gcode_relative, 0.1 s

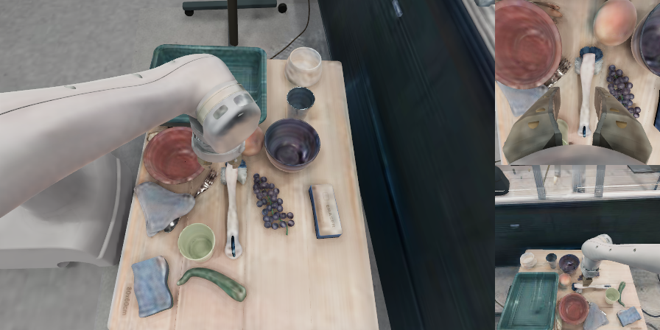R 520 -65 152, -3 17 -98, 100 3 -2, 57. Camera 566 -383 768, 2 45 -89, 100 -3 1

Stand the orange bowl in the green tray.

G91 G1 X1.9 Y8.6 Z-4.0 A-1.4 B3.3 C1.1 S57.9
